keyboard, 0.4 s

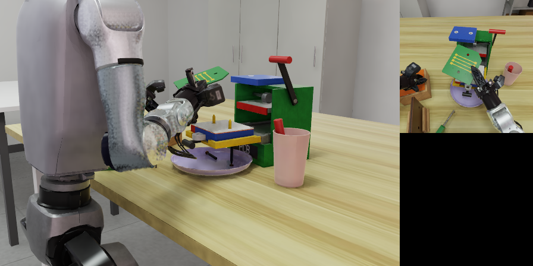R 9 89 884, 36 -29 88, -28 -94 -19, 3. L -101 205 1083, 68 71 17, -13 -10 99, 23. Camera 291, 0 22 97, 100 0 0

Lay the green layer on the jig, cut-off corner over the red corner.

R> x3 L> s1
